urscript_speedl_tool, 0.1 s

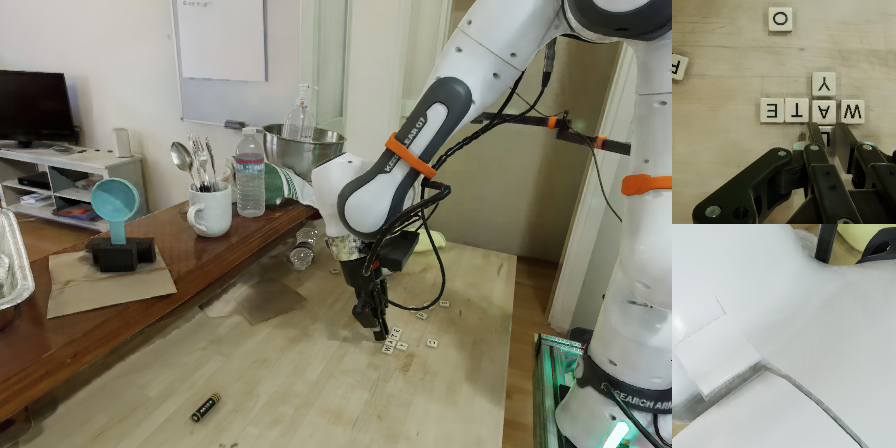R 111 496 668, 33 94 -13, -39 1 -92, 17. Camera 518, 2 38 92, 100 -5 0

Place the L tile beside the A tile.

speedl(in_tool([0.000, 0.000, 0.000, 0.00, 0.00, 0.00]), a=5)
rq_move(255)
